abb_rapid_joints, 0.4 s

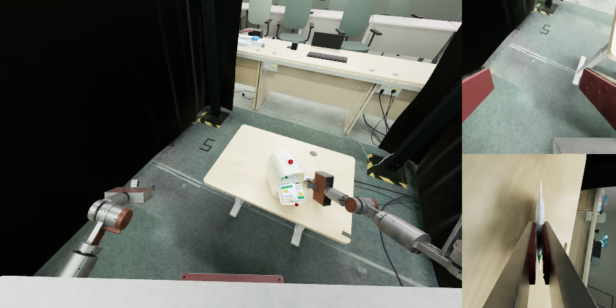R joints 138 -58 -165 -45 86 4 -99, 676 -420 45, 80 21 -56, 57 1 82, 4. L joints -80 -88 104 -111 13 57 -18, 535 424 151, 72 1 -70, 2 -100 1, 84. Torso joints 98. Base. Camera 62 2 908, 68 1 -73, 2 -100 0
T_ROB_R: MoveAbsJ [138.3,-58.1,-165.4,-44.7,86.1,3.9,-98.7], vmax, fine, tool0;
T_ROB_R: g_MoveTo 4.1;
T_ROB_L: MoveAbsJ [-80.4,-87.7,104.5,-111.2,13.0,57.2,-18.4], vmax, fine, tool0;
T_ROB_L: g_MoveTo 84.0;
Set_torso [98.3];
Set_base [0.0,0.0,0.0];

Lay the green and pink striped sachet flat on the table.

T_ROB_R: g_MoveTo 0.0;
T_ROB_L: MoveAbsJ [-80.5,-87.7,104.6,-111.7,12.9,57.8,-18.3], vmax, fine, tool0;
